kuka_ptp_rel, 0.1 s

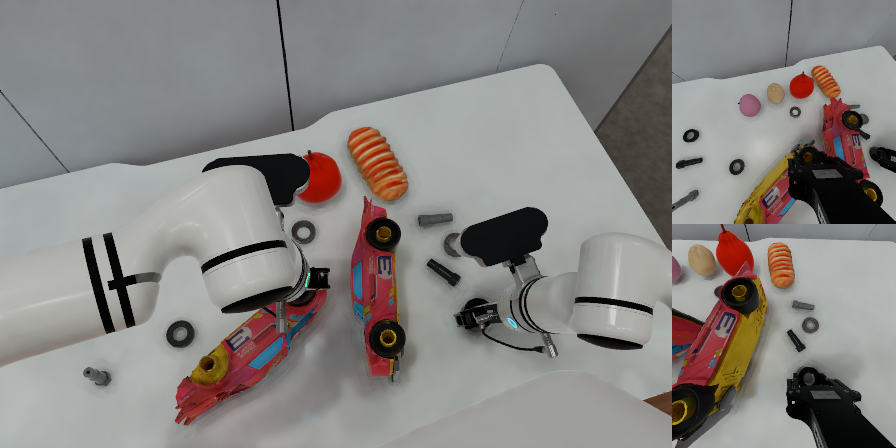R joints 21 91 -137 -110 27 80 59, 279 -210 27, 26 -1 -97, 1 -100 1, 46. L joints -73 -92 146 90 -62 -68 -74, 358 33 126, 27 -11 -96, -26 -97 4, 45. Camera 122 48 748, 43 -12 -89, -28 -96 0

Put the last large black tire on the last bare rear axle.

R: GRIP(0.7)
L: PTP_REL {A1 -1.15, A2 -1.21, A3 0.38, A4 -1.30, A5 0.01, A6 -0.96, A7 -0.35}
L: GRIP(0.0)
